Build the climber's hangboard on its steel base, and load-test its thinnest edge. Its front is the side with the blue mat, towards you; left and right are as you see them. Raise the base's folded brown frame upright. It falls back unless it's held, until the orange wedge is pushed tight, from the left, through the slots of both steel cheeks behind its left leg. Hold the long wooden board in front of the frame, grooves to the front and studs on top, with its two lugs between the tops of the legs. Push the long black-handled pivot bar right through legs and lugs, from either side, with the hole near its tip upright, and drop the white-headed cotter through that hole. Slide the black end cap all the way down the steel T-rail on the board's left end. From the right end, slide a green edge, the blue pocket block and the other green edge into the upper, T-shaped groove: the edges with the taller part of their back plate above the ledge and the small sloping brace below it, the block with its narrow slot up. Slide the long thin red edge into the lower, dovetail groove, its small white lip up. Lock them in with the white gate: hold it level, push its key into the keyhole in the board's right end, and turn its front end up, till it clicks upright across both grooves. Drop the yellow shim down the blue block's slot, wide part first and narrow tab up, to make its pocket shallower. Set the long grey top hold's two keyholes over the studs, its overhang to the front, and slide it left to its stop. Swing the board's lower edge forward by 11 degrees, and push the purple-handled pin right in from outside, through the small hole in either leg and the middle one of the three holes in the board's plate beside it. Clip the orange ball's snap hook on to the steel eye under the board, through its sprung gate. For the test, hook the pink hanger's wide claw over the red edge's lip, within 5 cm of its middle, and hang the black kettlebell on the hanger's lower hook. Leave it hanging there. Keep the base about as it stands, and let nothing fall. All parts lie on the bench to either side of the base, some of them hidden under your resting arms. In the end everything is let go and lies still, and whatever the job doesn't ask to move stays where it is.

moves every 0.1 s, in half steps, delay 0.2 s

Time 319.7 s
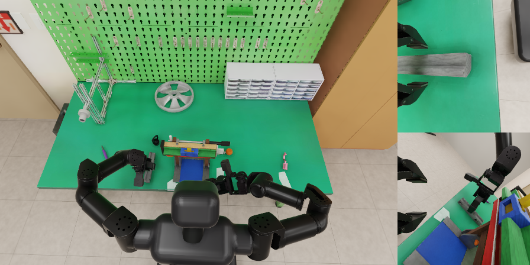C558 R498815366412546515541556572053e616755317 L416857408504597525400502508061e380750339

L500500500500498500473
L500500500500498500489
L498500501500500500489
L498500501500500500489
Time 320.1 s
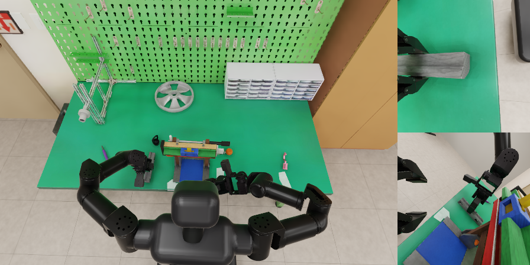C558 R498815366412546515541556572053e616755317 L416859408504597524400502508037e381751340

L500480500
L500462500
L499436503
L499422503
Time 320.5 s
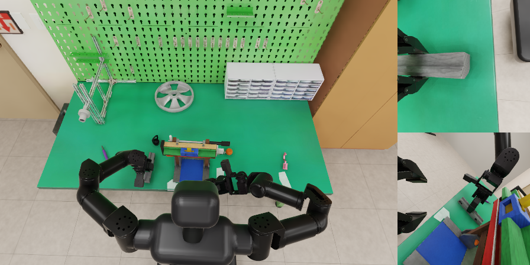C558 R498815366412546515541556572053e616755317 L416856407504597523400502508037e380749339

L500446507
L501476509
L501494502
hold
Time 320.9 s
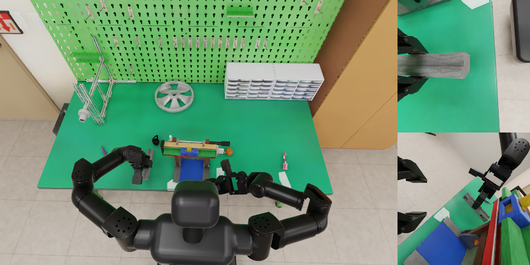C558 R498815366412546515541556572053e616755317 L416847408504597524400502507037e377746337

hold
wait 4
L492486486495488491490
L484472474488474481490
L475464471487468480490
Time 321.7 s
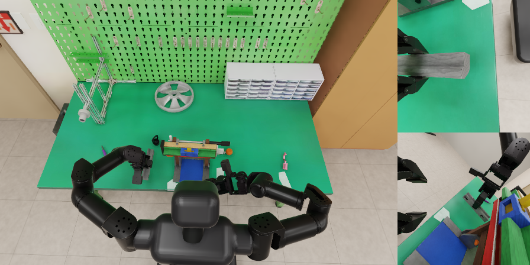C558 R498815366412546515541556572053e616755317 L416845406506597522400505504037e376745335

L476464472489468479490
L481464469488470477490
L486464469488472477490
L497460469489476474490
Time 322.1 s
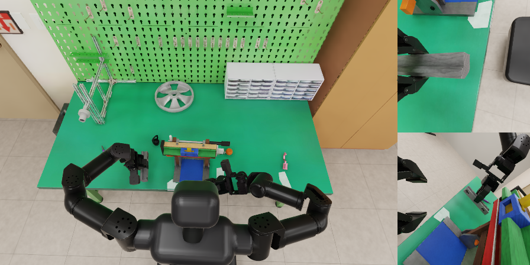C558 R498815366412546515541556572053e616755317 L413839400516597516403519483037e371743329

L505458466487480471490
L512456467487484468490
L517456471489484467490
L520456471488488465490
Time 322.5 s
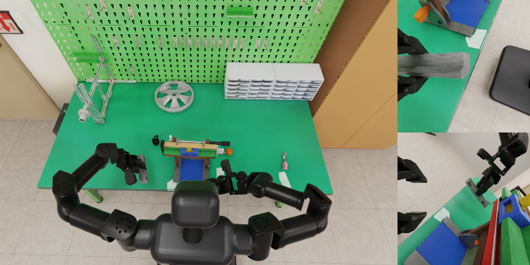C558 R498815366412546515541556572053e616755317 L414830392536593510415537464037e367741321

L519458474487490463490
L520460479487492463490
L520462479487494463490
L521464480487496463490
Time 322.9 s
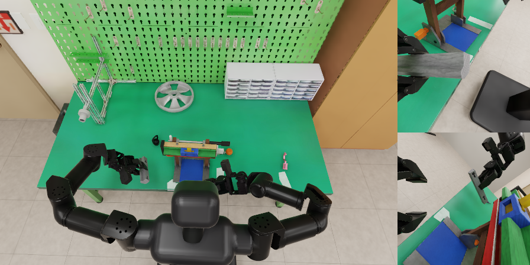C558 R498815366412546515541556572053e616755317 L420820387559580506430555454037e365741318

L519466481487498463490
L522466482487498463490
L520466483487498463490
L521466480487498463490
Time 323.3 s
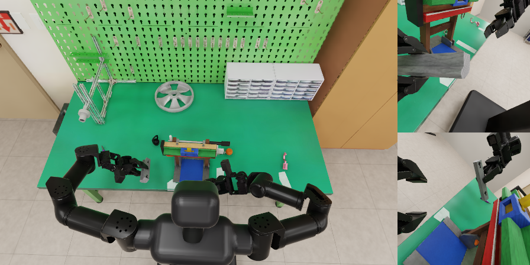C558 R498815366412546515541556572053e616755317 L424811384577564501446566448037e366742319

L519466481487500463490
L519466481484500463490
L518466484484500463490e515538512
L516470481485500464490e513538506
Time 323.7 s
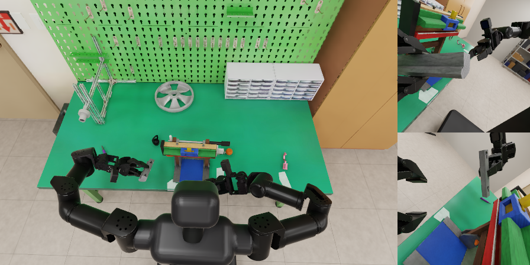C558 R498815366412546515541556572053e616755317 L428802380592540497466574442037e368746322

L518470480487498463490
L516470481485500464490
L515468482484500463490
L514484484490500476490
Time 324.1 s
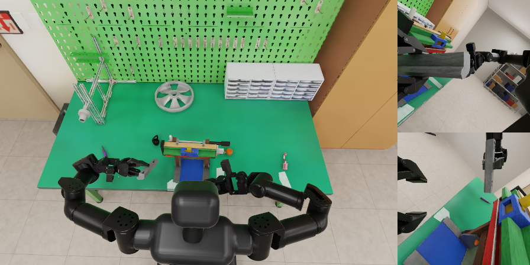C558 R498815366412546515541556572053e616755317 L431793378599515496486575435037e370753323

L512488485492500479490
L507476493493498476490
L510480489490498476490
L506488491493500485490
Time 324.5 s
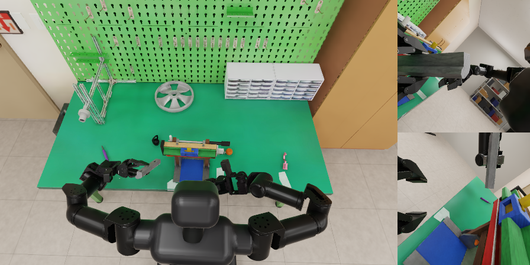C558 R498815366412546515541556572053e616755317 L433788376600496496501572430037e370759319

L505490492495500489490
L505486497494498487490
L504488495493498485490
L504488495493500485490e501520483
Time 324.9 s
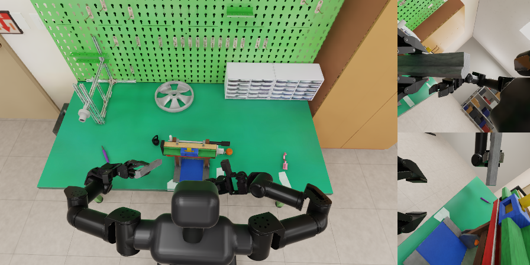C558 R498815366412546515541556572053e616755317 L433784375599484498509568427037e370762317

L506488494493500485490e503520482
L504488495497498488490
L502498496
hold
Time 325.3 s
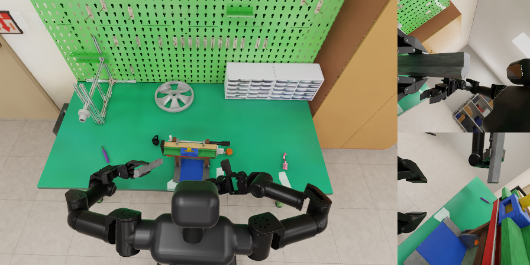C558 R498815366412546515541556572053e616755317 L434781374597475500516564425037e370764315

hold
hold
L502482499492498484490
L502466496487496468490
L509466488484496463490
